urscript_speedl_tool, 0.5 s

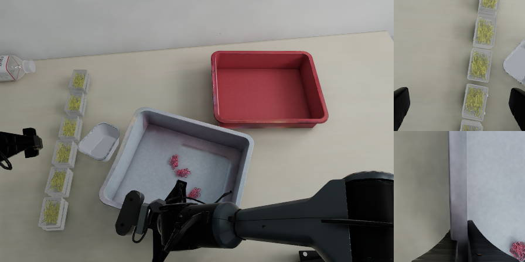R -64 653 144, -19 95 25, 28 -19 94, 6. L -377 539 264, -8 89 45, 98 -1 18, 99. Camera 721, 1 87 49, 100 -1 0

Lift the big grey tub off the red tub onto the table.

speedl(in_tool([-0.004, -0.005, 0.021, 0.00, -0.01, 0.01]), a=5) # right
rq_move(255) # right
speedl(in_tool([0.000, 0.000, 0.000, 0.00, 0.00, 0.00]), a=5) # left
rq_move(1) # left
